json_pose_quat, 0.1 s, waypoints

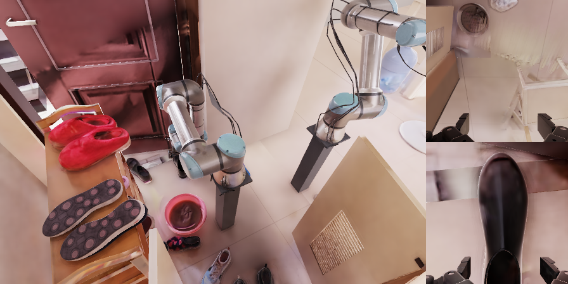R -529 -410 103, 6 -1 -100, 9 100 -1, 87. L 381 358 989, 48 -1 -88, -1 100 -1, 88. Camera 516 -635 1522, -58 28 -76, 43 90 0
{"right": {"position": [-0.529, -0.410, 0.103], "rotation": [0.028, 0.046, 0.999, -0.004], "gripper": 0.087}, "left": {"position": [0.381, 0.358, 0.989], "rotation": [0.248, -0.004, 0.969, -0.005], "gripper": 0.088}}

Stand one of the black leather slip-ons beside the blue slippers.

{"right": {"position": [-0.525, -0.412, 0.057], "rotation": [0.028, 0.043, 0.999, -0.005], "gripper": 0.088}}
